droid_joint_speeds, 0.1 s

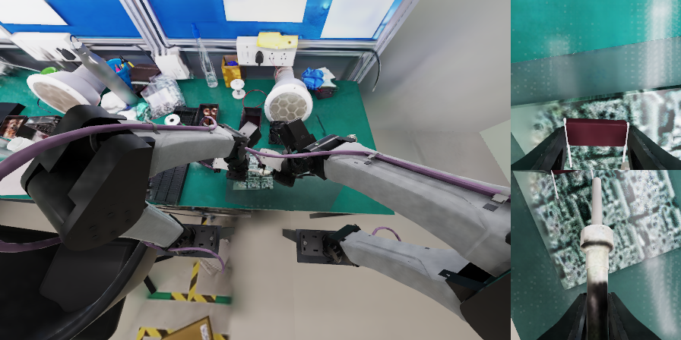R joints 32 84 45 -35 -13 -38, 224 -56 75, 11 34 -93, 95 -31 0, 14. L joints -34 104 56 -42 0 -116, 238 79 17, -1 1 -100, 99 -13 -1, 43. Camera 52 0 563, 35 3 -94, 4 -100 -2

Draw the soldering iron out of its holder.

[-0.16, 0.04, 0.21, -0.21, -0.03, -0.26, 1.00, 0.00, 0.00, 0.00, 0.00, 0.00, 0.00, 1.00]
